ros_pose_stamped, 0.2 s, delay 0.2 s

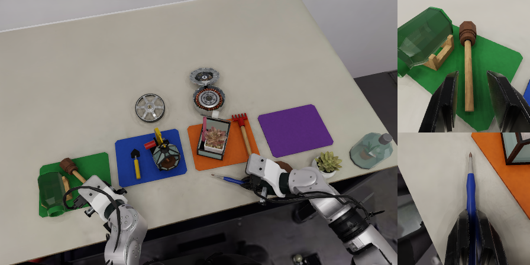R 278 -104 10, 37 67 -64, 88 -48 0, 9. L 333 268 42, 72 56 -41, 61 -79 1, 30. Camera 68 60 712, 47 -10 -88, -20 -98 0
right_pose: {position: {x: 0.2785, y: -0.1044, z: 0.0105}, orientation: {x: -0.779, y: -0.463, z: -0.364, w: 0.215}}
right_gripper: {position: 0.0086}
left_pose: {position: {x: 0.3329, y: 0.2680, z: 0.0421}, orientation: {x: -0.794, y: -0.274, z: -0.515, w: 0.172}}
left_gripper: {position: 0.0298}

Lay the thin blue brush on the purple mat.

right_pose: {position: {x: 0.2776, y: -0.1046, z: 0.0218}, orientation: {x: -0.779, y: -0.462, z: -0.364, w: 0.217}}
right_gripper: {position: 0.0000}
left_pose: {position: {x: 0.3327, y: 0.2679, z: 0.0417}, orientation: {x: -0.794, y: -0.274, z: -0.514, w: 0.172}}
left_gripper: {position: 0.0300}
